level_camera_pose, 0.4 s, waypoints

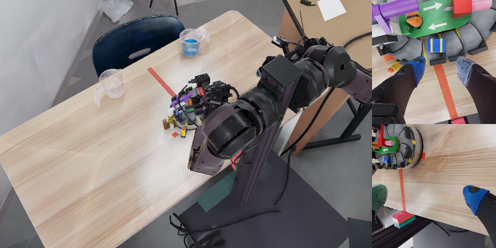R 281 948 805, -67 74 7, 68 57 46, 92. L 62 999 701, -14 91 39, 94 0 33, 37. Camera 1105, 0 85 53, 100 0 0
R570737451433574507568557546092 L516750425486591539594500533037

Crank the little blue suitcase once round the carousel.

R570737451433574507568557546089 L516748425486591540594500533035
